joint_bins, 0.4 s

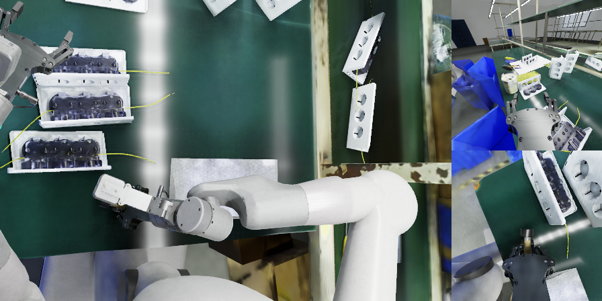R joints 76 17 -103 -118 110 48 -36, 194 117 32, -3 41 -91, 98 -18 -12, 16. L joints 2 11 -30 -126 0 48 -49, 465 311 223, 93 -29 -23, -30 -96 0, 70. Camera 257 251 851, 10 -40 -91, 14 -90 41

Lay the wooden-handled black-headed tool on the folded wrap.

132 129 132 126 136 130 125 0 128 128 128 128 128 128 128 255
